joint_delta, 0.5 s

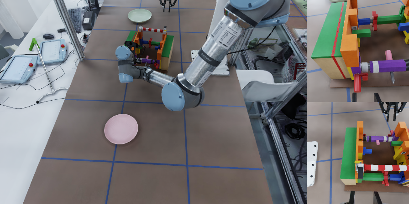R joints 41 -87 132 -63 124 -4, 337 -228 292, 8 51 -85, 98 -18 -1, 35. L joints -48 -128 -65 -159 -139 17, 559 135 121, -4 -62 -78, -98 17 -8, 32. Camera 377 1112 1026, 3 -58 -82, -100 -4 0

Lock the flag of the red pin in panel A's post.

R500500500500500500499 L499478525527491515501
